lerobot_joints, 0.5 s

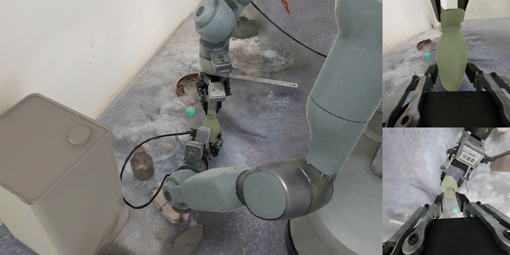R joints 21 84 -101 86 23 -28 -41, 367 20 148, 0 0 -100, 71 71 0, 29. L joints 57 -71 -4 -46 -8 -37 52, 368 15 59, 30 -91 -27, -95 -31 0, 54. Camera -25 701 890, 39 -58 -72, -83 -56 0
{"right_j1.pos": 21.3, "right_j2.pos": 84.1, "right_j3.pos": -101.1, "right_j4.pos": 86.0, "right_j5.pos": 23.4, "right_j6.pos": -28.1, "right_j7.pos": -41.0, "right_grip.pos": 29, "left_j1.pos": 57.2, "left_j2.pos": -71.4, "left_j3.pos": -3.7, "left_j4.pos": -46.2, "left_j5.pos": -8.3, "left_j6.pos": -36.8, "left_j7.pos": 52.5, "left_grip.pos": 54}

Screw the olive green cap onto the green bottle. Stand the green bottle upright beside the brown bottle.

{"right_j1.pos": 24.1, "right_j2.pos": 87.1, "right_j3.pos": -106.0, "right_j4.pos": 86.0, "right_j5.pos": 65.5, "right_j6.pos": -41.5, "right_j7.pos": -15.6, "right_grip.pos": 0, "left_j1.pos": 57.2, "left_j2.pos": -71.4, "left_j3.pos": -3.7, "left_j4.pos": -46.1, "left_j5.pos": -8.3, "left_j6.pos": -36.8, "left_j7.pos": 52.5, "left_grip.pos": 14}
